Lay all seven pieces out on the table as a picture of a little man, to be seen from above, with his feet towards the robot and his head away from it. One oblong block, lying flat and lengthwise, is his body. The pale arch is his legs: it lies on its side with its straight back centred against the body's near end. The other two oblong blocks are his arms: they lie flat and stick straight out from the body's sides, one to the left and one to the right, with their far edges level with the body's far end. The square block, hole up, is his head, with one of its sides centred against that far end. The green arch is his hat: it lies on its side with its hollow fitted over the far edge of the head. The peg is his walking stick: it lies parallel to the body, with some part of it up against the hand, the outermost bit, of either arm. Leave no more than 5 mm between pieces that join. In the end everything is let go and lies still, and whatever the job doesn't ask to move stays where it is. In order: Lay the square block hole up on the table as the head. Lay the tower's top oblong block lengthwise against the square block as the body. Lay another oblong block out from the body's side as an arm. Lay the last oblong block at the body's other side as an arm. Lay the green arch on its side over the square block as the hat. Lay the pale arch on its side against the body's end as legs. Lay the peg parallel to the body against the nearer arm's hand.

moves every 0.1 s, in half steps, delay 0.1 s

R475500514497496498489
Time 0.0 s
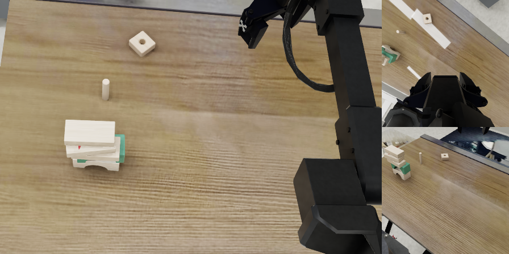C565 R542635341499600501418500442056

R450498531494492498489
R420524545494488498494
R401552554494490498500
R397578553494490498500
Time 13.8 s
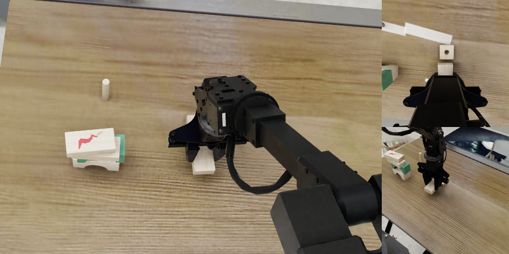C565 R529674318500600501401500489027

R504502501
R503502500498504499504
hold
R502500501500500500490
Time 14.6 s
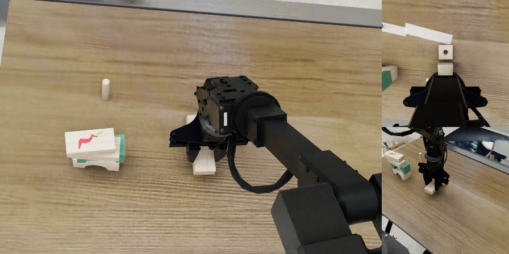C565 R529674318500600500400500491027

hold
R502514501500496500504
R506530499500494497500
R505526504501496498490
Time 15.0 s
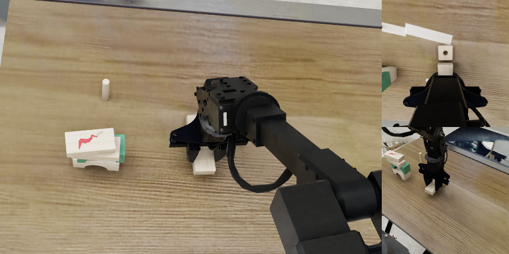C565 R529676318500600501400500490027

R499514509
R499506509503498500504
R499502504
R500500503502500501490
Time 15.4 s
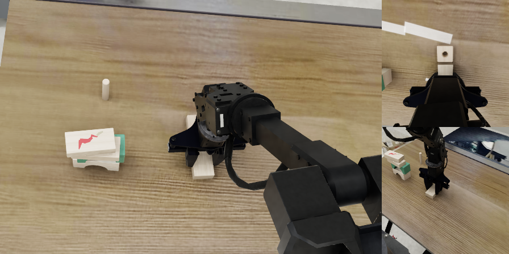C565 R529679318500600500400500490027

hold
R500500503502498501504
R500500503501498498519
R500500503500500500519
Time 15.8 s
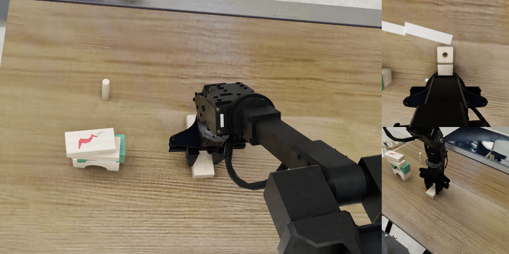C565 R530679318500600500401500489033

R500500500500500500511
hold
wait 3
R492468504504498501500
R484438505509496501500
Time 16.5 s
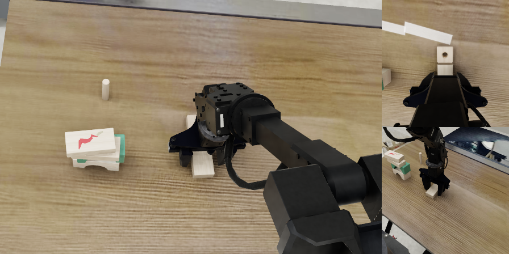C565 R530679318500600500401500489044

R470418498506474502500
R460410493503454500500
R437420488501428498500
R418430487501408498500
